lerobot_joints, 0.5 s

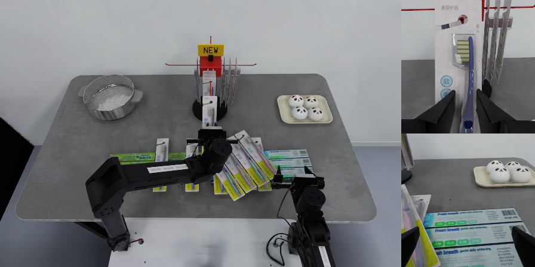R joints 3 2 0 -12 3 2, 239 -304 112, 97 -2 -26, -2 -100 -3, 92. L joints -60 99 64 16 -60 -15, 353 -11 217, 98 1 -20, 1 -100 -2, 20. Camera -153 3 918, 56 3 -83, 2 -100 -2
{"right_j1.pos": 3.5, "right_j2.pos": 1.9, "right_j3.pos": 0.4, "right_j4.pos": -11.6, "right_j5.pos": 3.1, "right_j6.pos": 2.2, "right_grip.pos": 100, "left_j1.pos": -60.4, "left_j2.pos": 99.3, "left_j3.pos": 63.7, "left_j4.pos": 16.2, "left_j5.pos": -59.6, "left_j6.pos": -15.4, "left_grip.pos": 22}

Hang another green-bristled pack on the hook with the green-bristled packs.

{"right_j1.pos": 3.5, "right_j2.pos": 1.9, "right_j3.pos": 0.4, "right_j4.pos": -11.6, "right_j5.pos": 3.1, "right_j6.pos": 2.2, "right_grip.pos": 100, "left_j1.pos": -57.2, "left_j2.pos": 101.7, "left_j3.pos": 65.1, "left_j4.pos": 18.8, "left_j5.pos": -56.7, "left_j6.pos": -13.4, "left_grip.pos": 0}
